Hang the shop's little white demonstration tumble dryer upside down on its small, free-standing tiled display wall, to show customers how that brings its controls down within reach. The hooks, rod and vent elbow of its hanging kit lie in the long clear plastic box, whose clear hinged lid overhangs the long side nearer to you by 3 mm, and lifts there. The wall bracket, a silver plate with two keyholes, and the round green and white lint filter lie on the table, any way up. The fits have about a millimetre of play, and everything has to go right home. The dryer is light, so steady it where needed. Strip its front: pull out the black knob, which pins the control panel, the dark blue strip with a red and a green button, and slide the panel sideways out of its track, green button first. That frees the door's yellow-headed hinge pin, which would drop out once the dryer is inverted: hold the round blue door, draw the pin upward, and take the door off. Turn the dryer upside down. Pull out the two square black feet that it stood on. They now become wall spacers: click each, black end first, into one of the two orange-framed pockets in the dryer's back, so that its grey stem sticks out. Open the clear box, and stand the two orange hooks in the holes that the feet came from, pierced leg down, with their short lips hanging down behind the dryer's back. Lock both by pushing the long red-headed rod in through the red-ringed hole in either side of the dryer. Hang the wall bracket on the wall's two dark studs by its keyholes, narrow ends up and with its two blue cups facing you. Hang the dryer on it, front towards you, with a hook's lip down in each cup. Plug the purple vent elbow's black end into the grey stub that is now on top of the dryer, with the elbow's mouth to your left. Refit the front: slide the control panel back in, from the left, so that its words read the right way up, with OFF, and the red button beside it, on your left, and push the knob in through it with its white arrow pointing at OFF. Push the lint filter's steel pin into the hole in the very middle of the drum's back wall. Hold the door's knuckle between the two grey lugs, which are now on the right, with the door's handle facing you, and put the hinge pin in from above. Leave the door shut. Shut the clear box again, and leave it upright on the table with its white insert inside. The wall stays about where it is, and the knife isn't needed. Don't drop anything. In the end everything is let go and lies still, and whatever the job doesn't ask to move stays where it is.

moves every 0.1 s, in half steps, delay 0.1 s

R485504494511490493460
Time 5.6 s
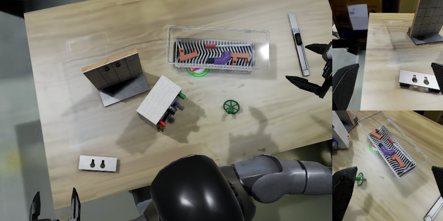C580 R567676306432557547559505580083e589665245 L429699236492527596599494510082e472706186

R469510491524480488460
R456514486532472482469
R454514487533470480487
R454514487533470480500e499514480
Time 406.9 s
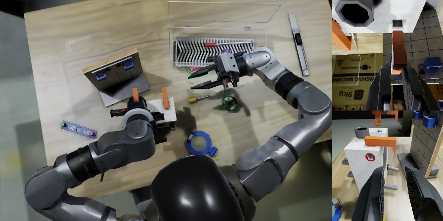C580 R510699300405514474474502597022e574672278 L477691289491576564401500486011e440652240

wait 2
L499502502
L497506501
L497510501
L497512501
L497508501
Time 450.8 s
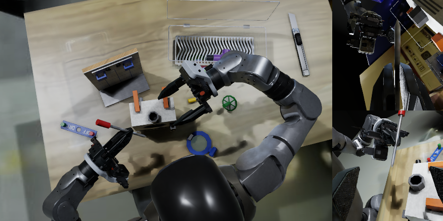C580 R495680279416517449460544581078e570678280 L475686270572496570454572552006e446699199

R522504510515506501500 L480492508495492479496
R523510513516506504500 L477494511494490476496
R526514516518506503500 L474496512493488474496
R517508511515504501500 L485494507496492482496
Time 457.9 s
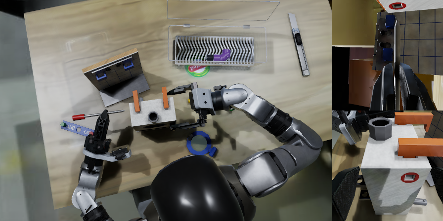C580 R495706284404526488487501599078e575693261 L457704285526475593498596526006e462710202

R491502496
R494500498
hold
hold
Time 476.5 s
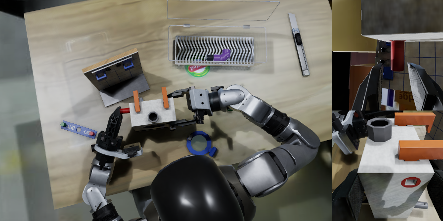C580 R494706284404526488488500599060e574694262 L466704286529475592498596527027e466712202

L475500499
L472496500
L470494500
L471494498503494499500
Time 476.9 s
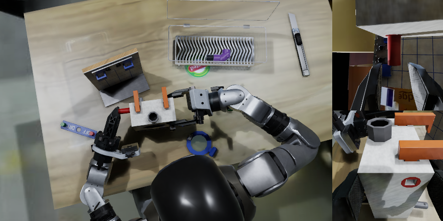C580 R494706284404526488488500599060e574694262 L464704286530476592497597526028e464711203

L473496498503494499500
L477496500503494499500
L478496500
L481494499
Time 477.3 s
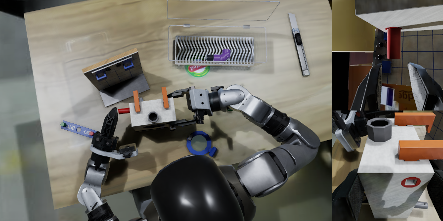C580 R494706284404526488488500599060e574694262 L463704286530476592497596526028e463711203

L481494499
L483494500
L483494500
L483494500
L483494500
L483494500
L483494500
L487496501
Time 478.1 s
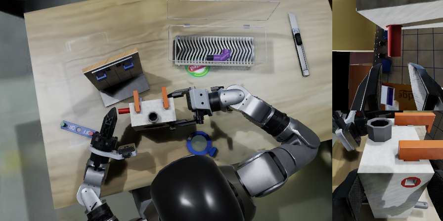C580 R494706284404526488488500599060e574694262 L462704286529476593497596526028e463711203

L491498501
L494500500
L496498499
hold
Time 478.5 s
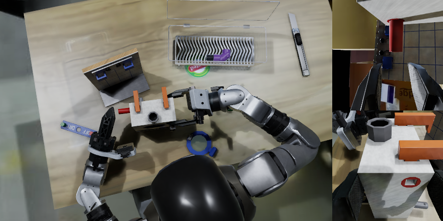C580 R494706284404526488488500599060e574694262 L461704286528475593497596527028e463711203

hold
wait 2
R500500500500500500514
R500500500500500500514
R500500500500500500512
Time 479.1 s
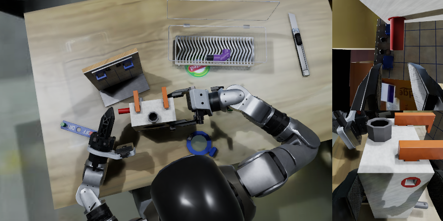C580 R494706284404526488488500599065e574694262 L461704286527475593497596527028e463711203

hold
hold
hold
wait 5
R504498501 L497504490494504493518
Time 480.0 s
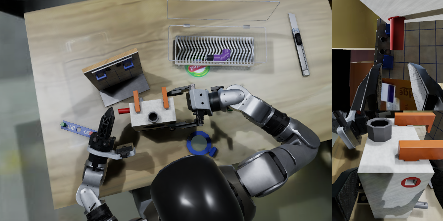C580 R494706284404526488488500599072e575694262 L461704286527475593497596527028e463711202

R508496501 L493508478489508485518
R510496502 L494510470484512479511
R506496502 L495506479489510483500
R506496500 L495504479487510482500
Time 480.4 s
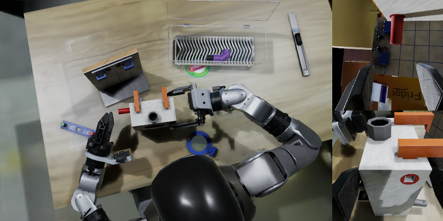C580 R495706284404526488488500599072e575693261 L459705283529479593504598521046e461709200

R510496502 L495506474482510478500
R510494502 L495504474482510478500
R510492502 L499500474479510475500
R513494500 L502498473476512472500
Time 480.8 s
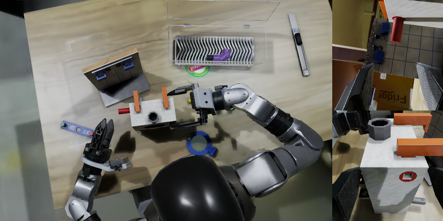C580 R496705284404526488488500599072e576693261 L459706278533485593516598510046e459707196

R515492501 L506494472472514466500
R515490501 L514488475475514465500
R516490502 L514486480472512466500
R516490502 L515486482472512466500
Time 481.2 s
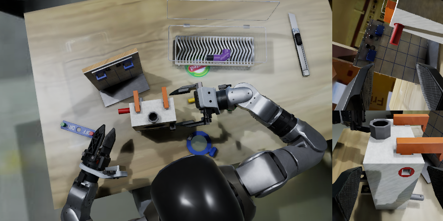C580 R498704284404526488488500599072e577691260 L460705274538495592533594492046e456702192

R516490504 L518482487470510465500
R516490504 L521484491470508465500
R518488504 L522482493468508467500
R519488505499500502500 L524482494468508467500
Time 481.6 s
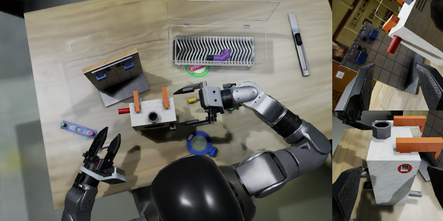C580 R501702285404526488487500599072e579690259 L463703271544504590549583473046e452697187

R523484507499498502500 L525484496468506467500
R524480509499498504500 L526484499468504467500
R526480510 L527486502467504468500
R526478510499498504500 L527486502467504468500e489486502
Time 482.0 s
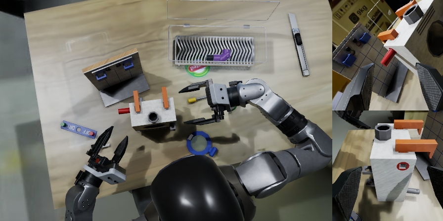C580 R505700285404525486486500599072e580688258 L468699270549512586562565456046e449692186

R526478510499496504500 L529488502467504468500e490490505
R526478512 L524488505470502472500
R520484510499498504500 L516492504477500481500
R515484510 L513496505482498485500
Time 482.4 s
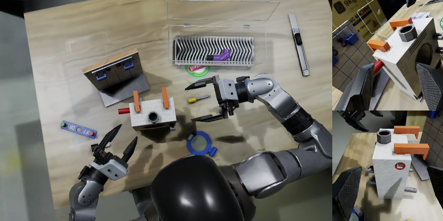C580 R508696286404523483483501599072e581686258 L473697270555518582571543443046e446689186

R514482509499498504500 L511496506484498485500
R514482509499496504500 L511496506484498485500
R514484509 L511500504483498487500
R513484511499498504500 L509500505485498488500
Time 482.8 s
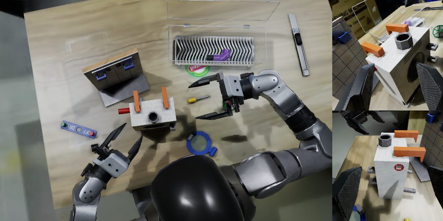C580 R510693287404520480480501598072e582685259 L476696271557521580574530440046e444688188

R512484509 L508500507487498489500
R511486511499498504500 L506502507489496489500
R510486508 L505502504488496491500e488486510
R509488510499500504500 L505502504489498494500e486484510
